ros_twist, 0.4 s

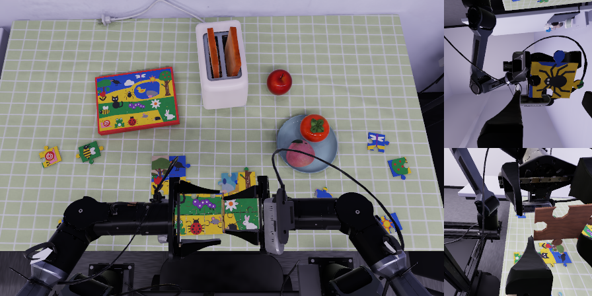R 165 -18 265, 3 95 -30, 100 -1 8, 56. L 160 12 306, 0 -100 -9, 100 0 9, 79. Camera 149 -3 848, 25 -1 -97, -2 -100 0

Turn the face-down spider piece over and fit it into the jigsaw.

right_twist: {linear: {x: 0.000, y: 0.000, z: 0.001}, angular: {x: 0.00, y: 0.01, z: 0.00}}
right_gripper: {position: 0.050}
left_twist: {linear: {x: -0.001, y: -0.009, z: -0.001}, angular: {x: 0.01, y: 0.00, z: 0.01}}
left_gripper: {position: 0.080}
